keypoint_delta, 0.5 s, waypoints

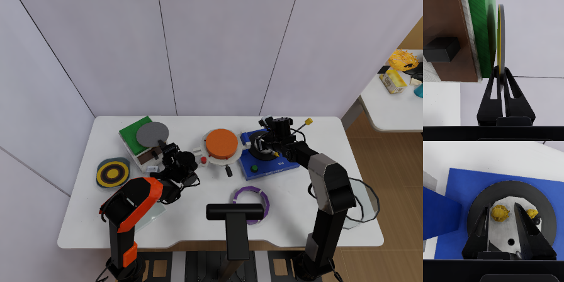R 223 851 551, -28 70 66, 92 0 39, 31. L -178 772 473, -60 8 79, -1 -100 9, 5. Camera 943, 2 85 53, 100 -2 0

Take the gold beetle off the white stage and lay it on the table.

R498527500495501498504502501 L506424490503503501498492499
